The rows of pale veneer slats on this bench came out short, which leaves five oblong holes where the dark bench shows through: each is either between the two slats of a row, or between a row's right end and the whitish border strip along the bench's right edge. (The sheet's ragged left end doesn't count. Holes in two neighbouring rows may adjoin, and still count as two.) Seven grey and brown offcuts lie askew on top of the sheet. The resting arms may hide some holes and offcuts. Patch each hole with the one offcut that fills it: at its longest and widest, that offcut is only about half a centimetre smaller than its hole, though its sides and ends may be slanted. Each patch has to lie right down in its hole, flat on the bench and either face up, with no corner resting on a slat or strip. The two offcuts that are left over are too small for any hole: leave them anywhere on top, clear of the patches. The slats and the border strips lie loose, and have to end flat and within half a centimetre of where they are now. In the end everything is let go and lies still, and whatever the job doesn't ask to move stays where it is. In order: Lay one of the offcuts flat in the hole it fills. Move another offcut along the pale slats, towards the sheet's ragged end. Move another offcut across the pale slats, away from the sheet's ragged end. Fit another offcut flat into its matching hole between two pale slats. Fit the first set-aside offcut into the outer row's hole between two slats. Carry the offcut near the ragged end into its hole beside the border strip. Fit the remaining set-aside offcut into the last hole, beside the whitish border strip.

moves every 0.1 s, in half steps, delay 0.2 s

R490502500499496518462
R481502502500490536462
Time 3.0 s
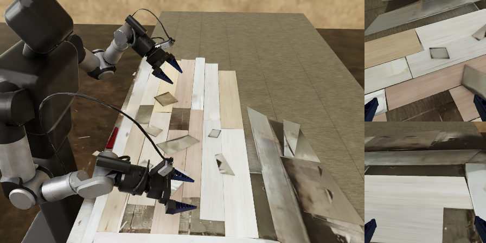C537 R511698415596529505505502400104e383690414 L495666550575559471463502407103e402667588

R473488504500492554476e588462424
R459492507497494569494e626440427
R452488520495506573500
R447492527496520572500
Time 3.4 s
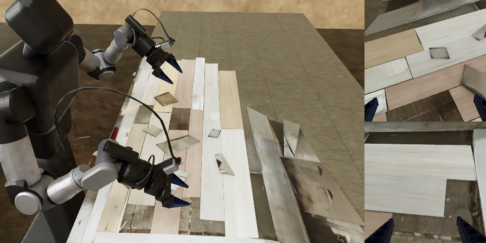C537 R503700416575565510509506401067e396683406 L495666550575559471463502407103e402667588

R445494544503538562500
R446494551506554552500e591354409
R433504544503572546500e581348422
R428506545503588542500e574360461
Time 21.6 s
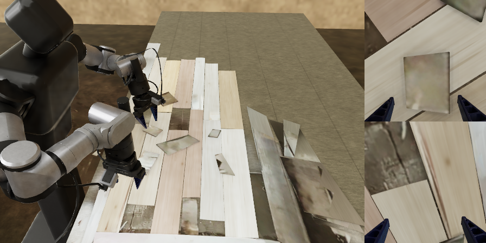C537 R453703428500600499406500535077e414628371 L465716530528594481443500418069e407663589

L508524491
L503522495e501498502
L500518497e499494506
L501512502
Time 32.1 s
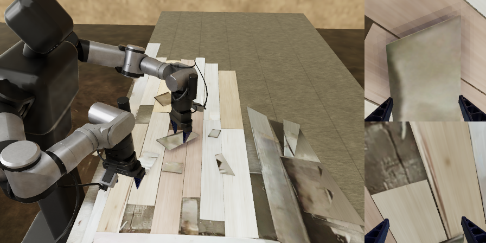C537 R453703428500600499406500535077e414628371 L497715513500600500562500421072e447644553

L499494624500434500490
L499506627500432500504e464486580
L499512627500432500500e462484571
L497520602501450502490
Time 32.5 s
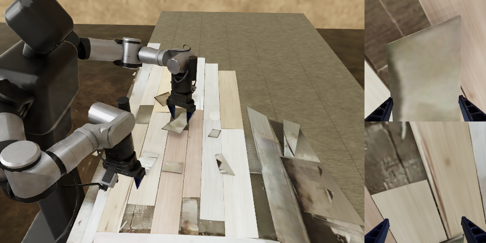C537 R453703428500600499406500535077e414628371 L498712539500600499592500462072e441643569

L498524568500464500490
L499516531500482500504
L497506512
L500500500500500500490
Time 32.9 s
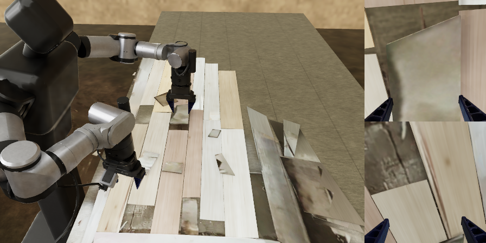C537 R453703428500600499406500535077e414628371 L497716554500600500599500488072e437642577

hold
L500500500500500500504
L499510498
L499518496500500500490
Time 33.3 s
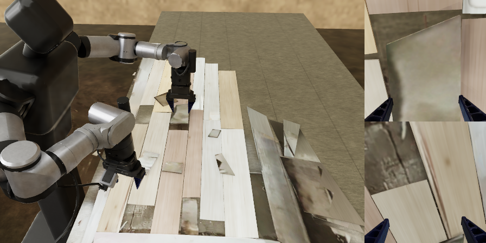C537 R453703428500600499406500535077e414628371 L497716555500600500599500489072e436642577

L496524495
L496526498498500501504
L497520500
L498514501500500500490
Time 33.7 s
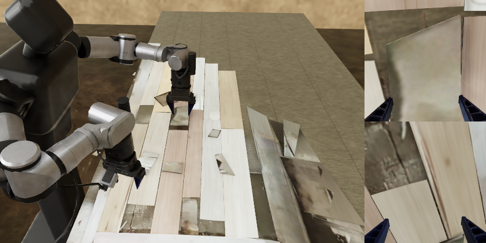C537 R453703428500600499406500535077e414628371 L497720555500600500599500489072e436643577

L500508500
L497504500501500502504
hold
L500502500500500500490
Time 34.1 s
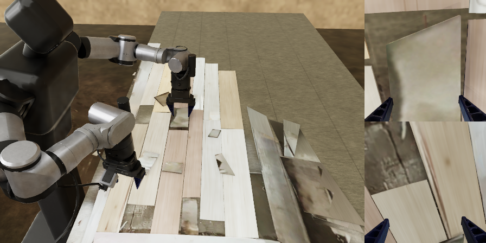C537 R453703428500600499406500535077e414628371 L497721555500600500599500489072e436644577

hold
L500502500500500500504
hold
L498500501500500500490
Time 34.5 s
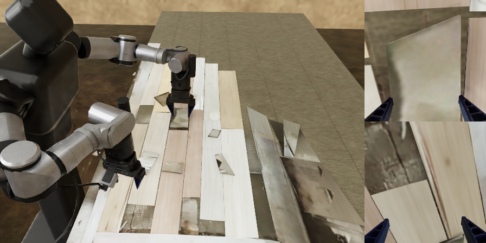C537 R453703428500600499406500535077e414628371 L497722555500600500599500489072e436644576

L500500500500500500514
L500500500500500500507
hold
hold
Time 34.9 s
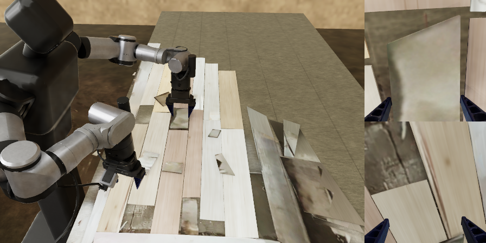C537 R453703428500600499406500535077e414628371 L497722555500600500599500489081e436644577

hold
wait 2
L493478485
L485456468500502500500
L472446430499508498505
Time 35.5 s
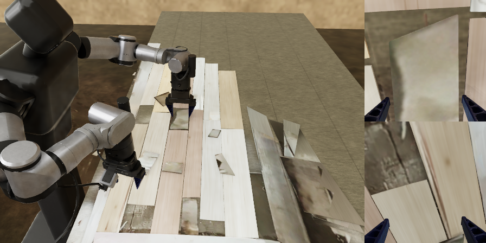C537 R453703428500600499406500535077e414628371 L496720554499600500599501490078e436644577

L460450402499512498505
L453460387500514500500
L453466384500512500500
L450474384499514498500
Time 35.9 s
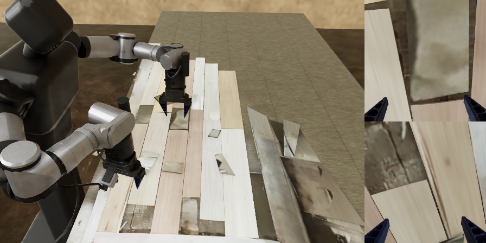C537 R453703428500600499406500535077e414628371 L489711537499600500599501485083e437642576

L450478384499514498500e528486462
L447484383500512500500e532482451
L452484385502512499500
L447488383500514500500
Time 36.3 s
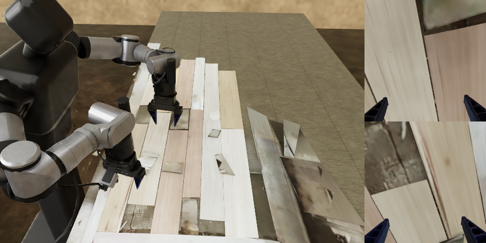C537 R453703428500600499406500535077e414628371 L480707515500600500598500478083e441642569

L449490385500514500500
L449496385500512500500e527484419
L449500385500512497500e524476414
L464508416502508499500
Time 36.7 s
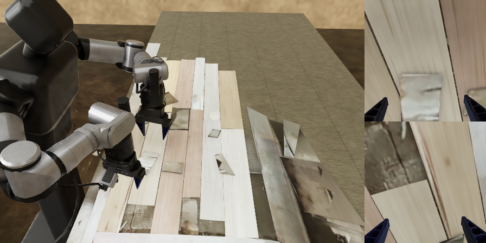C537 R453703428500600499406500535077e414628371 L467705488499600499595501470083e448642552

L474516439500506500500
L490512472
L495504491e502490493
Le503488500
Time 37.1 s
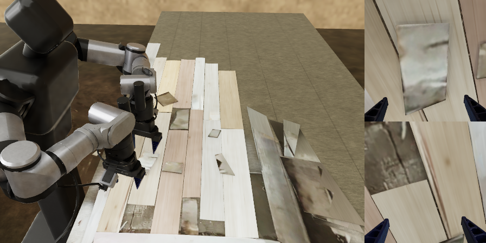C537 R453703428500600499406500535077e414628371 L461707474500600500594500465083e450640541

hold
hold
hold
L500514500
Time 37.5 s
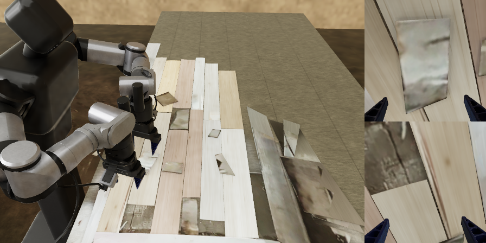C537 R453703428500600499406500535077e414628371 L461707474500600500594500465083e450640541

L500530500
L496552501
L494564499
L493554501e496516498
L496540501e497508497
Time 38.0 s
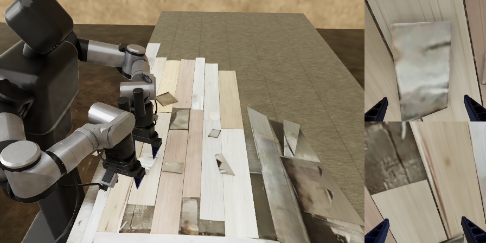C537 R453703428500600499406500535077e414628371 L462716474500600500594499465083e449643541

L500526500
L498520501
L497514500
L497510500
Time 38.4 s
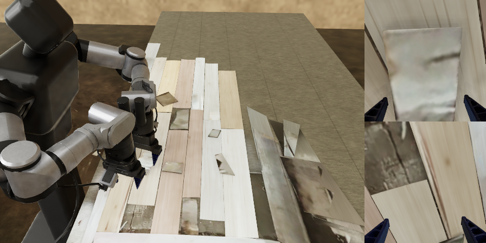C537 R453703428500600499406500535077e414628371 L461722474500600500594500466083e449645541

L499506498
L499504498
L497504500
L497504500
L497504500
L497504500
L497504500
L497504500
L497500500
L497496500
L497496500
hold
L500498500500500500479
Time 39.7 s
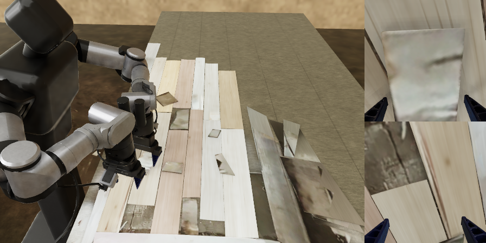C537 R453703428500600499406500535077e414628371 L461722474500600500594500465083e449646541

L500500500500500500479
L500500500500500500489
L500500500500500500493
L500500500500500500493
